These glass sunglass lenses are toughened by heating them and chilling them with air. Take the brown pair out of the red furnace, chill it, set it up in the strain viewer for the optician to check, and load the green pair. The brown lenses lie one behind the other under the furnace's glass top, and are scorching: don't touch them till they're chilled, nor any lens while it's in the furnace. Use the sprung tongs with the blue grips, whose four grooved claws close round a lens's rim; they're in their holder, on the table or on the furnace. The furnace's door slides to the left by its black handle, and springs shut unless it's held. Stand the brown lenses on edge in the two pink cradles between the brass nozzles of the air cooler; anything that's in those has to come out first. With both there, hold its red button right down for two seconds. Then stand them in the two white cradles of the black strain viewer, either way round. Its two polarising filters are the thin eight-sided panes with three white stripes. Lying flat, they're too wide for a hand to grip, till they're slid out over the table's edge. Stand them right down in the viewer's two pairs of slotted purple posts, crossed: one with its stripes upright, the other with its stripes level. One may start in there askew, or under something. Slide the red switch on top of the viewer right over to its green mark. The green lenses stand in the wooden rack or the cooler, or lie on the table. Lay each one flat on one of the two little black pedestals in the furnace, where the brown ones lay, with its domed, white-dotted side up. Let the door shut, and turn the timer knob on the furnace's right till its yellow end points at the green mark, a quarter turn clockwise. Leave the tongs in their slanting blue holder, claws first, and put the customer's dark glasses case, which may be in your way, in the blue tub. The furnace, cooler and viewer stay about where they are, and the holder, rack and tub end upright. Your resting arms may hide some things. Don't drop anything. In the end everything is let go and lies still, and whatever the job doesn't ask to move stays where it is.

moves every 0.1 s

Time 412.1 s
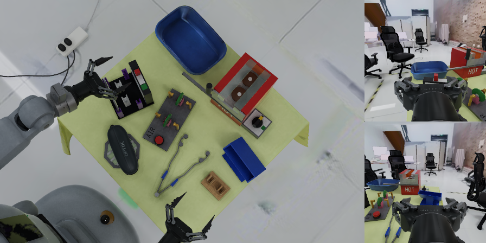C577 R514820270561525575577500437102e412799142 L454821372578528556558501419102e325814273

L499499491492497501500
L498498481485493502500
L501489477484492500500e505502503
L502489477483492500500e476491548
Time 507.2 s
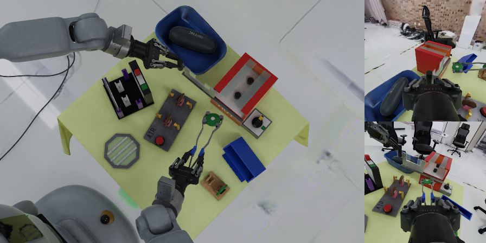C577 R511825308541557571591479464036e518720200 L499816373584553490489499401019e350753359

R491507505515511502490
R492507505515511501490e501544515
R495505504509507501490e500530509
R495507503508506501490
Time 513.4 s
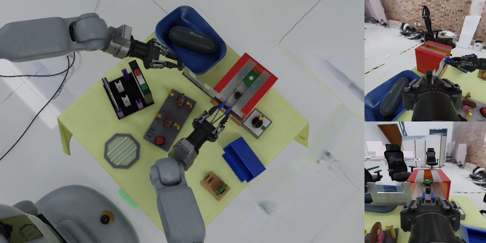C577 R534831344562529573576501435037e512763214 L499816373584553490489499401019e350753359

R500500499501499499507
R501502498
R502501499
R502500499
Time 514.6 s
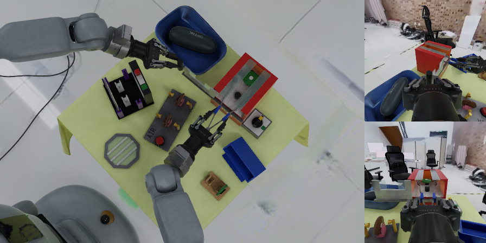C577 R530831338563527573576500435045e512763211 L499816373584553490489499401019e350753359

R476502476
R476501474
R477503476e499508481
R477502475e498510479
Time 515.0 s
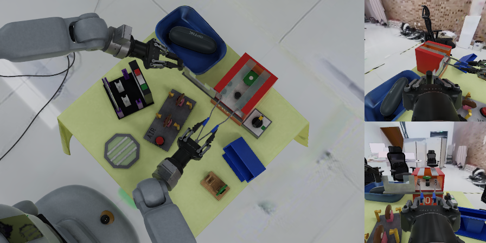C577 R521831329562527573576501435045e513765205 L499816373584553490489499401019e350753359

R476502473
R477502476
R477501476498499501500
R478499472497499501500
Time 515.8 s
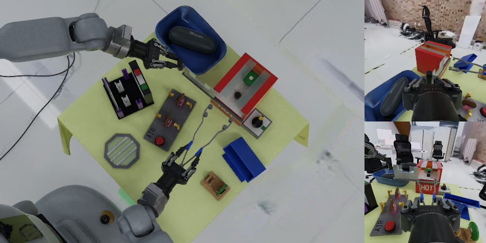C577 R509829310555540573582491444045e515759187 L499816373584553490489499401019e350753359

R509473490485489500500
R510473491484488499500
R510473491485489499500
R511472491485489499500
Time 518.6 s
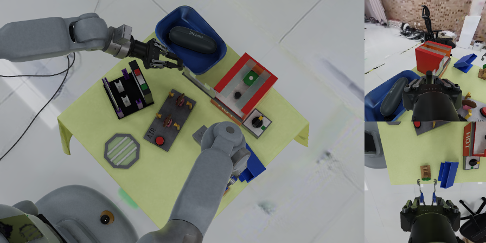C577 R531803279516596479574502567045e489676230 L499816373584553490489499401019e350753359

R503501499493495500500
R501500501496497500500
hold
hold
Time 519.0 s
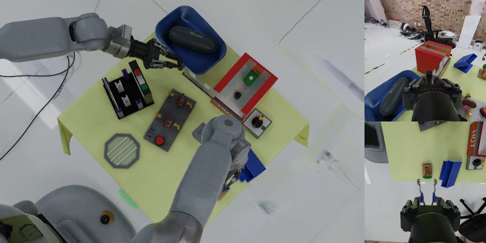C577 R532803279517595475572506569045e489678233 L499816373584553490489499401019e350753359

hold
hold
R499511500501499500500
R498521500502498500500
R496517498
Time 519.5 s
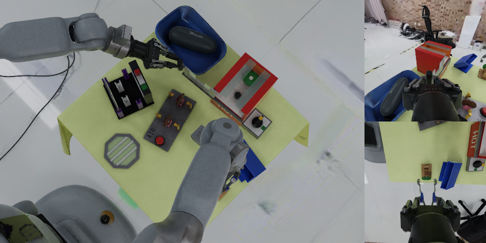C577 R532808279517596476571505571045e491680233 L499816373584553490489499401019e350753359

R497514499e514511494
R500514501e515513494
R497516500
R499512500
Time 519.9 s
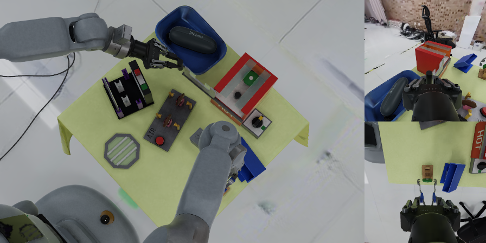C577 R531814279517596477570505571045e495684233 L499816373584553490489499401019e350753359

R501509501
R501508500
R501507500
R500507500e507507497
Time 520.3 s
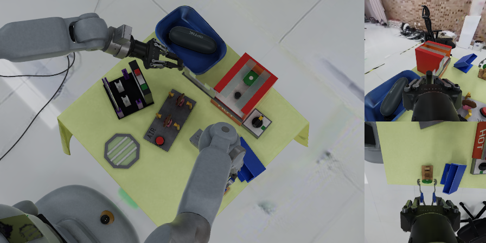C577 R531817279517596477570505571045e496686233 L499816373584553490489499401019e350753359

R500507500e507507496
R499504500500501500490
R501501500500501500490
R501499501501500500490
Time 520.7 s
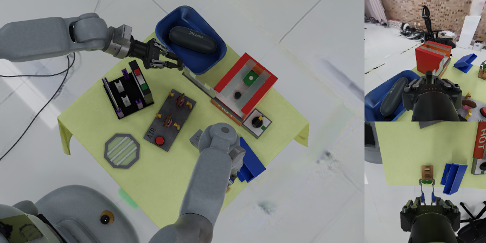C577 R531818279517596477570505571039e497688233 L499816373584553490489499401019e350753359

R500500501501500500493
R500500501500500500492
R500500501500500500493
R500500501500500500492
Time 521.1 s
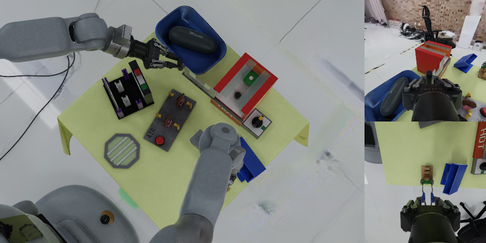C577 R531818279517596477570505571036e497688233 L499816373584553490489499401019e350753359

R500500501500500500493
R500500501500500500490
hold
R500501501
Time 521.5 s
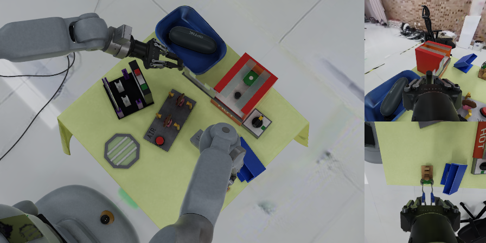C577 R531818279517596476570505571036e497687232 L499816373584553490489499401019e350753359

R499501500
R499501500
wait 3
R500484501
R500467500
R494464511507504499490
R486474519512508499490
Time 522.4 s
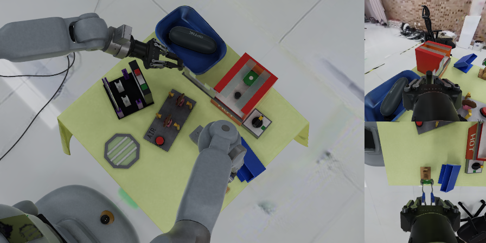C577 R529808282517597482573500568036e496682228 L499816373584553490489499401019e350753359

R480485521514510500490
R479489522516511501490
R480494519516511501490
R483497516515511501490e504495477
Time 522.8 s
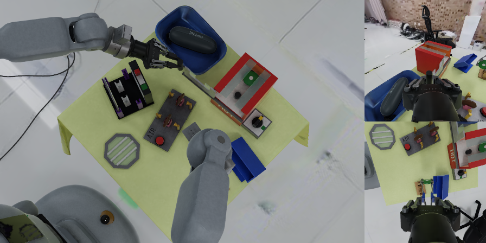C577 R522805292515599502583487554036e499680217 L499816373584553490489499401019e350753359

R484501513515510501490e502495480
R489502511515510500490
R489506508515511501490
R489509506515511501490e507504479
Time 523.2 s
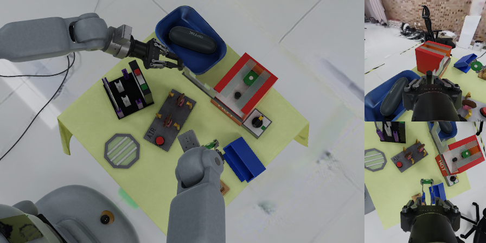C577 R518806298517596522590476536036e502682207 L499816373584553490489499401019e350753359

R489511504515510501490e504502483
R492510503515510501490
R492512503515511501490
R491514504515511502490e507509491
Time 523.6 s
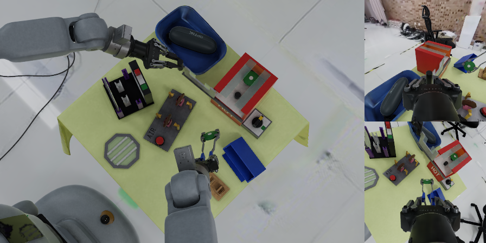C577 R516810301522589541594470514036e506686200 L499816373584553490489499401019e350753359

R489513504515510502490e506509495
R493513502514510500490
R491514502514510501490
R490515502515511502490
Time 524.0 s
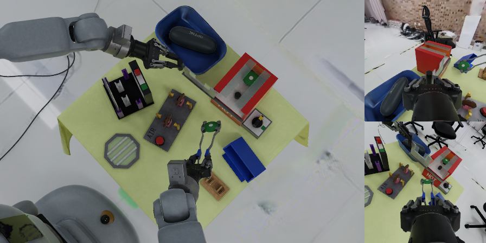C577 R514814304530577556595469493036e510693199 L499816373584553490489499401019e350753359

R490514504515511502490
R490515503515510502490
R491514505515510502490e514539502
R492515503514511502490
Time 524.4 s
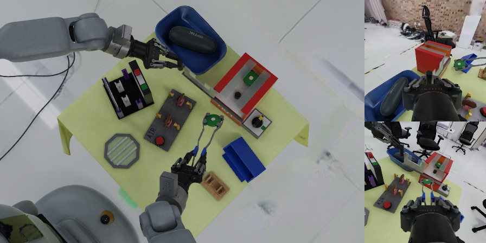C577 R512819307539563567592474471036e515707200 L499816373584553490489499401019e350753359

R491514504515511502490
R490515504515510501490
R490516505515510501490
R492516505515510502490
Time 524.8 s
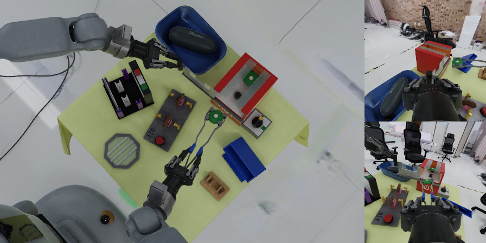C577 R509823309549546573586484452035e518723207 L499816373584553490489499401019e350753359

R495511503508506501490
R496510502506505501490e501532502
R498504506510506500490e500540498
R498510501509507501490
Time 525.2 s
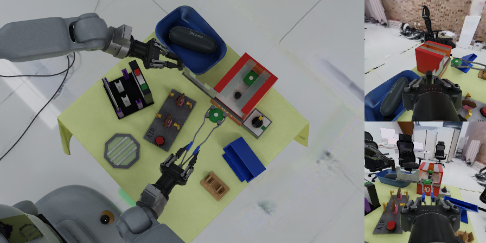C577 R508826310555537574582491443035e518737209 L499816373584553490489499401019e350753359

R499507501505505501490
R498505503505504501490e498529492
R499503504507505500490e496538488
R500510500507506500490
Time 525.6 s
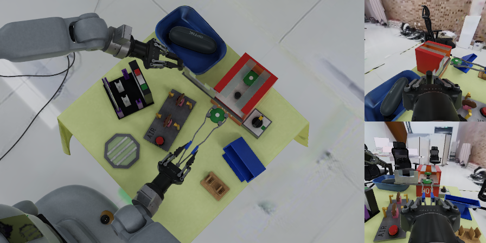C577 R507828311560531574578497437035e517749208 L499816373584553490489499401019e350753359

R499508502507506500490
R499505502504503501490e495523495
R499501502e498513490
R504500498
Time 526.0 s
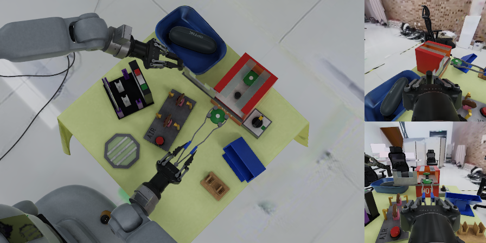C577 R506829312563528573576501435035e515757207 L499816373584553490489499401019e350753359

R502499500
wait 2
R511498510
R520497521
R526495527e499508492
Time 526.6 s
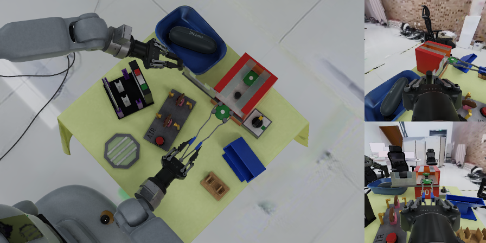C577 R511829317562528573576501435035e516756207 L499816373584553490489499401019e350753359

R522496526e497514491
R519501515
R515501513
R512501514
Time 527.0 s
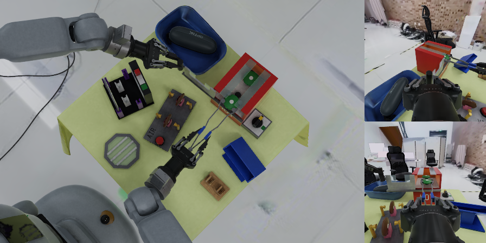C577 R518829324563528573576501435035e515759206 L499816373584553490489499401019e350753359

R510499513e498506500
R509498511e498507498
R507501507
R506501504
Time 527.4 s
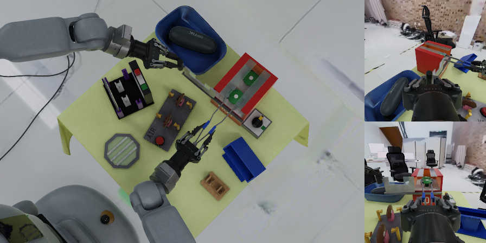C577 R521829328563527573576501434035e514761206 L499816373584553490489499401019e350753359

R504501505
R503502506
R504503506
R503503506
